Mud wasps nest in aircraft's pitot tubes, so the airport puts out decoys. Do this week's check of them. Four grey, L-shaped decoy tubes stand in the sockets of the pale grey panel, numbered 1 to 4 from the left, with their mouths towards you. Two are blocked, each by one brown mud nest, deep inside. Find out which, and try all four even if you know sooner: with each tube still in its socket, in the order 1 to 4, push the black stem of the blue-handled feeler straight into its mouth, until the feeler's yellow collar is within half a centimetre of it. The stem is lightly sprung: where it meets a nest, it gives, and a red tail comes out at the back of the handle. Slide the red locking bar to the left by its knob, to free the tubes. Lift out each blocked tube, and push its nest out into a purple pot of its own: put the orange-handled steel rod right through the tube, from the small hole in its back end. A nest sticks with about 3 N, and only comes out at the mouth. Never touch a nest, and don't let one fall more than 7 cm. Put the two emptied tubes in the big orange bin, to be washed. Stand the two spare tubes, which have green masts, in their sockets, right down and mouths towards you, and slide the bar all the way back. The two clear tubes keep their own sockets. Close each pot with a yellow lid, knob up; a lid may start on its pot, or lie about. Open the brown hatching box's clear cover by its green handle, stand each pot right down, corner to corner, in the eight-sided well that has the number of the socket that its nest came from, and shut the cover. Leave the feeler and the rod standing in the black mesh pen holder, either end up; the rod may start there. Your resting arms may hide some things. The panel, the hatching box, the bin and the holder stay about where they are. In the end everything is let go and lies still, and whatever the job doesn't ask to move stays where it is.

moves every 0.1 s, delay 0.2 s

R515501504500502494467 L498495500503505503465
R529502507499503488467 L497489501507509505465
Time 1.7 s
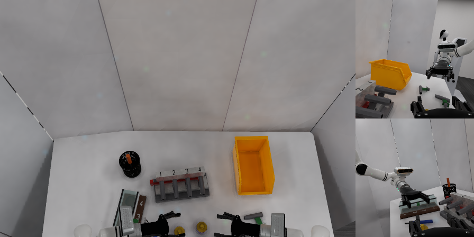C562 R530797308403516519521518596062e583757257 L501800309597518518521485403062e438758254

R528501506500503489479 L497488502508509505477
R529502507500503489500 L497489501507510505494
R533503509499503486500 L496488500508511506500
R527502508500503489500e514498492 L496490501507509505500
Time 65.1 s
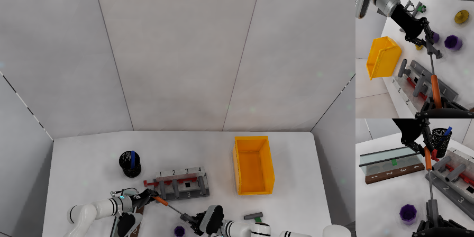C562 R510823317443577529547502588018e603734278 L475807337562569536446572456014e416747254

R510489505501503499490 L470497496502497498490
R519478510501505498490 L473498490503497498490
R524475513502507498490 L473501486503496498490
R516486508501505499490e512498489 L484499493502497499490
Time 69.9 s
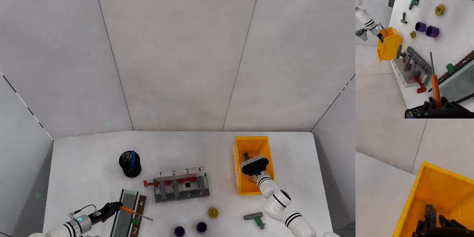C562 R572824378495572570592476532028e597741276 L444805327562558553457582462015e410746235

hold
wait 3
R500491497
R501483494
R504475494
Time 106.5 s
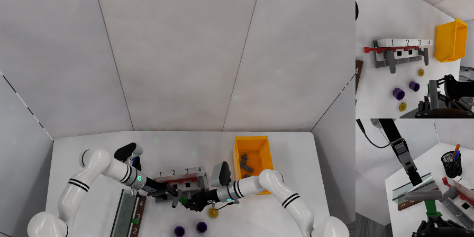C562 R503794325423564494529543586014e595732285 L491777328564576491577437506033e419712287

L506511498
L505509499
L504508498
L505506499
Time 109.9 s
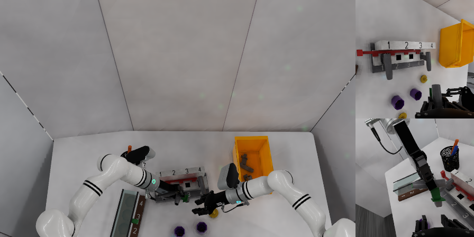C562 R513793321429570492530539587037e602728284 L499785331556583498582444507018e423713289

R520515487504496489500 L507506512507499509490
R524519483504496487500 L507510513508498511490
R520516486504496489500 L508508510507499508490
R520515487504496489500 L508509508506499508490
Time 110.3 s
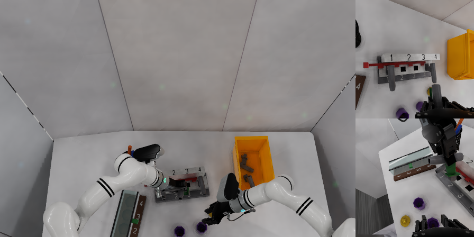C562 R522800314444582492530530590037e606724283 L501787337543590510590456506018e428708292

R522518484504496487500 L506512510507497511490
R518515486503496489500e500500499 L508508508507499509490
R518514487504495489500e499502500 L507509507506499509490
R522518482504495487500 L505513507507498511490
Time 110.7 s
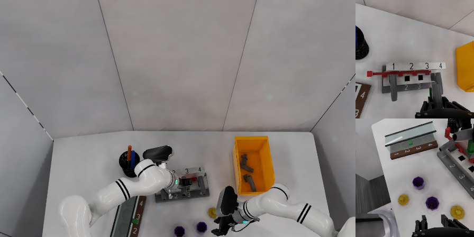C562 R531808307459591493530521593037e608722283 L503791342530593520595468506018e435706295

R519516484503495489500 L506511504506499509490
R518514486503495489500 L505511503506499509490
R521517483503495487500 L502514504507497511490
R517515484503495489500 L503512502506499509490
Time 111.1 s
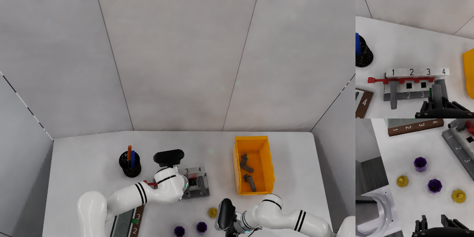C562 R539814301475597495528512595037e607722283 L505796345517594530598480508018e445705297

R517514485503495489500 L504512502505499509490
R518515484503495488500 L501513504505497509490
R517515485503495489500 L504513501505499508490e527513496
R507508492502497495500e495510498 L502508499503500505490
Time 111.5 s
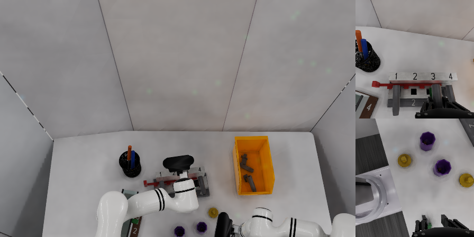C562 R548821294493600498524504597037e604724284 L505801347503592539599493511018e455707298

R501502497e499506497 L503511500
R499500500 L502513504
L502515502
L501511500
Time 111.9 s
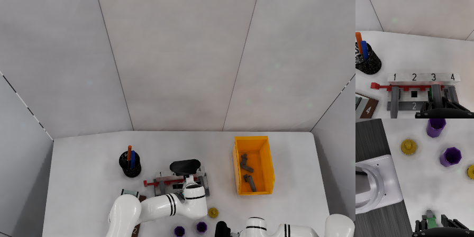C562 R551824291500600500521500598037e602727284 L507805348497591542599498512018e462710297

L500509499
L500509500
L499509499
L500508499
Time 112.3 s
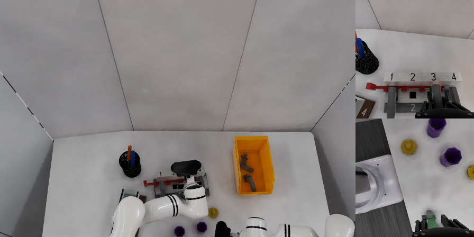C562 R551824291500600500521500598037e602727284 L507809349497591542599498511018e464713296

L500508499
L500508499
L499507499
L499504499
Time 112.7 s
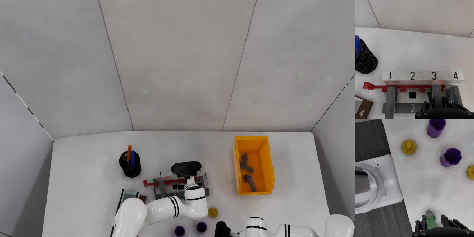C562 R551824291500600500521500598037e602727284 L507811349497591542599498512018e465715295

L499502499
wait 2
R499511499 L499504500
R498522499 L499507500
R499525498 L499508500
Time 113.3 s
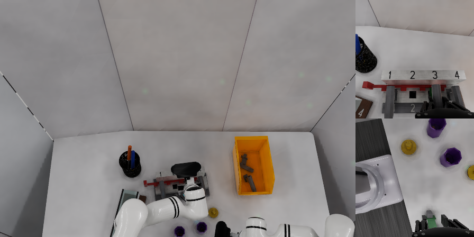C562 R551825292500600500521500598037e602728284 L507813349497591542599498512018e465716295

R499523498 L500509500
R500516498 L500509500
R500509498 L500509499
R500504499500500500462 L500505499
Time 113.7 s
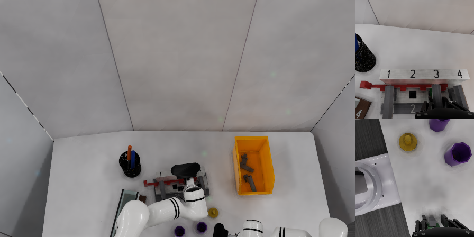C562 R550833292500600500520500598037e600732282 L507816349497591542599498512018e466718294

R501502499500500500462
R501502499500501500476
R500501499500501500487
R500501499499500500487
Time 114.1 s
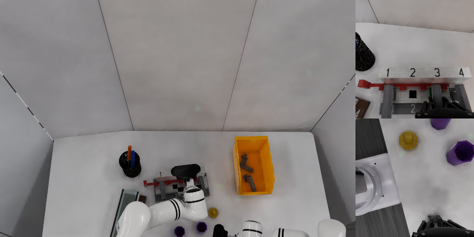C562 R550835292500600500520500598013e599733282 L507817349497591542599498511018e466719294

R500501499499500500487
Re501503497 L500500500500500500514
L500500500500500500513
R502501499 L500500500500500500510
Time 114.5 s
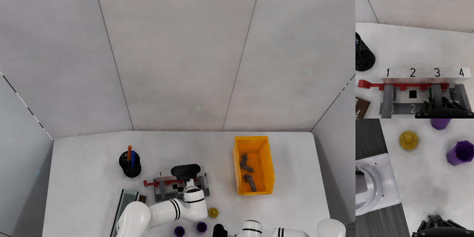C562 R550835292500600500520500598013e599733282 L507817349497591542599498511018e466719294

R502501499
R502501499
R502501499
R502501499
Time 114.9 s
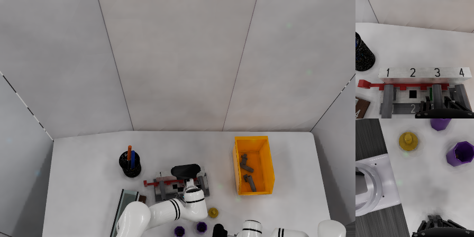C562 R550835292500600500520500598013e600733282 L507818349497591542599498512029e466718294

R502501499
R502501499
R502492499 L500494497
R502483499 L500487494
R501471501 L500474492
R502464502 L500464491
R502478502 L500475496
R503494502e502500498 L499491502
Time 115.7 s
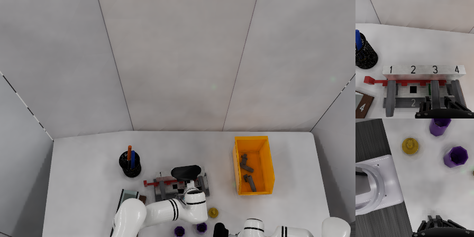C562 R550826291500600499521501598013e601730283 L507811345497591541599498511029e464715295

hold
hold
hold
hold
